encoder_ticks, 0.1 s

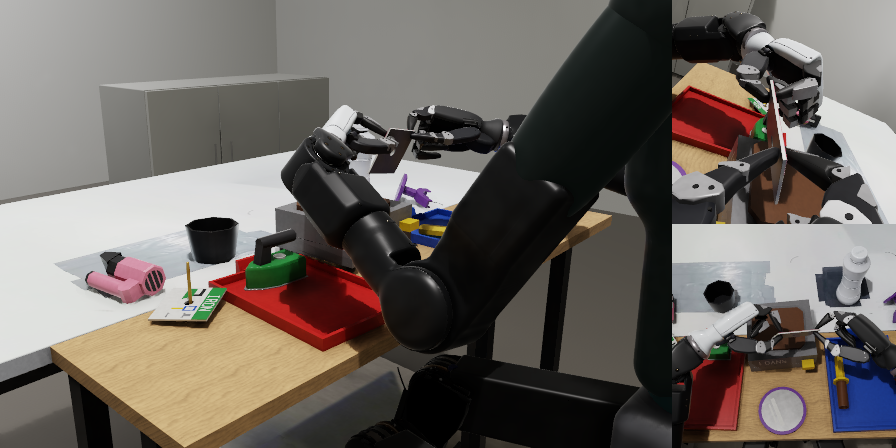R joints -28 -27 22 -7 4 0 15, 445 -42 192, 13 98 -15, 90 -5 44, 1, tips 20 80 202, 16 106 199, 3 69 135, -20 76 137, -43 84 138. L joints -33 10 2 0 7 -5 -48, 434 19 197, -24 -96 -12, 89 -27 37, 2, tips 7 98 182, 9 124 177, 20 97 133, 42 104 129, 65 111 125. Camera -164 746 349, 67 -68 -29, -72 -70 0
1727,1740,2300,1969,2097,2049,2217,1,20,80,202,16,106,199,3,69,135,-20,76,137,-43,84,138,1672,2158,2072,2049,2127,1991,1505,2,7,98,182,9,124,177,20,97,133,42,104,129,65,111,125

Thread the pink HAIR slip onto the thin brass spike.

1727,1740,2300,1969,2097,2049,2217,30,21,74,203,17,116,202,3,69,135,-20,76,137,-43,84,138,1672,2158,2072,2049,2127,1991,1505,0,7,98,182,9,124,177,20,97,133,42,104,129,65,111,125
